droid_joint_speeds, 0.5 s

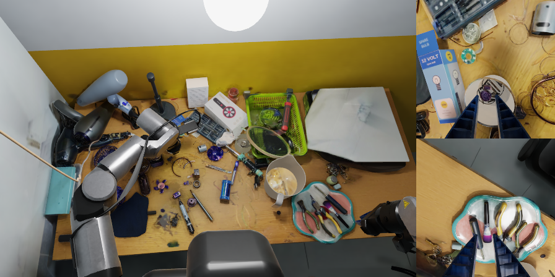R joints -70 -125 92 -104 62 -55 -136, 234 -508 116, 12 8 -99, -56 83 0, 20. L joints -89 38 -83 -56 -92 -60 -65, 563 129 52, 30 -8 -95, -87 -43 -24, 21. Camera 73 17 1111, 43 -2 -90, -3 -100 1

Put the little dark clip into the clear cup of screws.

[0.00, 0.00, 0.00, 0.00, 0.00, 0.00, 0.00, 0.81, -0.01, 0.02, 0.00, -0.03, 0.00, -0.01, -0.02, 0.77]
